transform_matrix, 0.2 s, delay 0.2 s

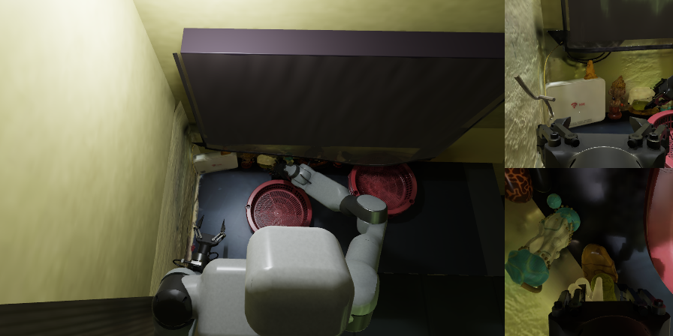R 611 -32 52, 48 42 -77, -85 44 -30, 42. L 298 208 204, 95 -16 -26, -16 -99 -1, 89. Camera 18 21 1540, 36 2 -93, 3 -100 -1
right matrix: -0.213 -0.849 0.484 0.611 -0.796 0.438 0.417 -0.032 -0.566 -0.296 -0.769 0.052; gripper: 0.042
left matrix: 0.252 -0.164 0.954 0.298 -0.051 -0.986 -0.156 0.208 0.966 -0.009 -0.257 0.204; gripper: 0.089

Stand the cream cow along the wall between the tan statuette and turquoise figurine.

right matrix: -0.202 -0.856 0.477 0.615 -0.796 0.427 0.429 -0.028 -0.571 -0.293 -0.767 0.044; gripper: 0.000
